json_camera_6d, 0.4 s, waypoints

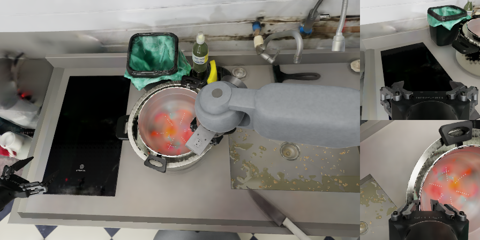R 67 56 726, -4 27 96, -81 -58 12, 25. L -409 132 713, 37 -47 80, 92 34 -22, 102. Camera 858, -7 -40 -91
{"right": {"position": [0.067, 0.056, 0.726], "rotation": [-0.587, 0.773, -0.241, -0.808, -0.576, 0.124], "gripper": 0.025}, "left": {"position": [-0.409, 0.132, 0.713], "rotation": [0.168, -0.817, -0.551, 0.915, 0.337, -0.221], "gripper": 0.102}}

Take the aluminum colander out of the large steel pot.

{"right": {"position": [0.070, 0.062, 0.731], "rotation": [-0.587, 0.772, -0.242, -0.809, -0.571, 0.140], "gripper": 0.000}, "left": {"position": [-0.409, 0.132, 0.713], "rotation": [0.168, -0.817, -0.551, 0.915, 0.337, -0.221], "gripper": 0.102}}
